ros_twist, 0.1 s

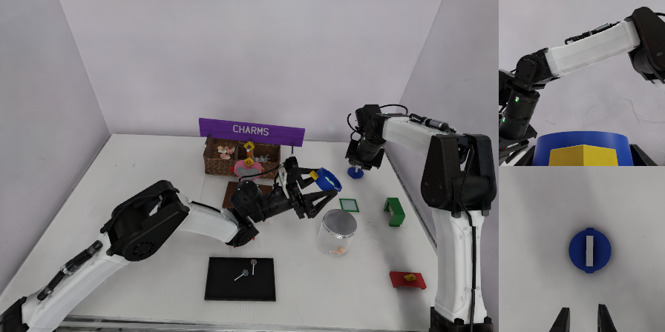R 536 -368 82, 41 -10 -91, -38 -92 -7, 20. L 311 -192 221, 16 -90 41, -99 -16 3, 68. Camera -163 -11 691, 75 0 -67, 2 -100 2

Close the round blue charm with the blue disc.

right_twist: {linear: {x: 0.021, y: -0.013, z: -0.017}, angular: {x: -0.06, y: -0.02, z: 0.01}}
right_gripper: {position: 0.019}
left_twist: {linear: {x: 0.000, y: 0.000, z: 0.000}, angular: {x: 0.00, y: 0.00, z: 0.00}}
left_gripper: {position: 0.055}
